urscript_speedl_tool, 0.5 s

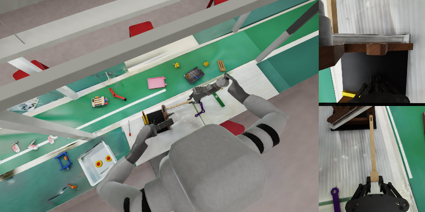R 223 960 331, -67 70 -23, -32 0 95, 18. L -18 993 167, 16 93 34, 37 26 -89, 4. Camera 1014, 0 96 29, 100 0 0

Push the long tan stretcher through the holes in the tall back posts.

speedl(in_tool([0.011, -0.002, 0.012, 0.00, 0.00, 0.00]), a=5) # right
rq_move(211) # right
speedl(in_tool([0.000, 0.000, 0.000, 0.00, 0.00, 0.00]), a=5) # left
rq_move(237) # left
